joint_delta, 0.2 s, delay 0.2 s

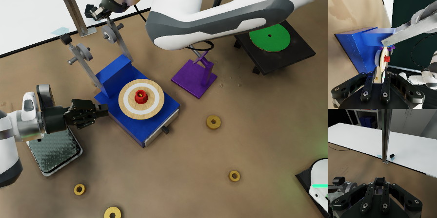R joints 20 29 17 -91 -34 155 36, 695 -66 314, 59 23 -77, 37 -93 0, 23. L joints 7 40 -38 -115 -85 132 56, 486 48 150, -10 -96 -25, 3 -25 97, 30. Camera 136 4 788, 39 -18 -90, -42 -91 0

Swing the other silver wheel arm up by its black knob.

R500500500500500500500477 L525549484493422470611499
